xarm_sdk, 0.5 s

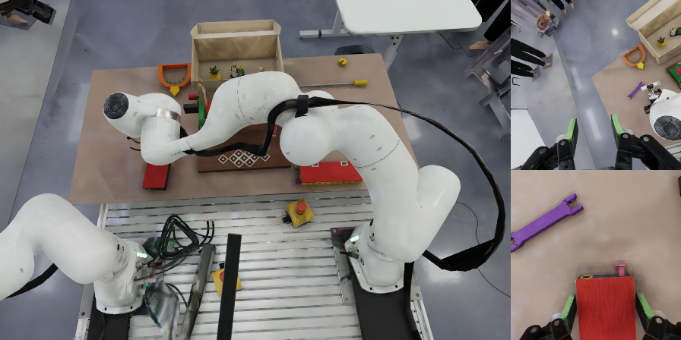R 370 277 18, 25 -4 -97, -11 -99 1, 81. L 343 362 574, 66 22 -72, -26 -83 -49, 47. Camera -193 -21 939, 43 -2 -90, -7 -100 -1
right.set_servo_cartesian([370.5, 276.5, 18.4, 179.2, -14.9, -5.9])
right.set_gripper_position(829)
left.set_servo_cartesian([342.6, 361.7, 574.0, -145.5, -29.3, -36.3])
left.set_gripper_position(481)

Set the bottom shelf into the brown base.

right.set_servo_cartesian([373.8, 276.2, 7.6, 179.3, -14.9, -6.0])
right.set_gripper_position(412)
left.set_servo_cartesian([342.4, 361.9, 573.9, -145.5, -29.4, -36.4])
left.set_gripper_position(478)
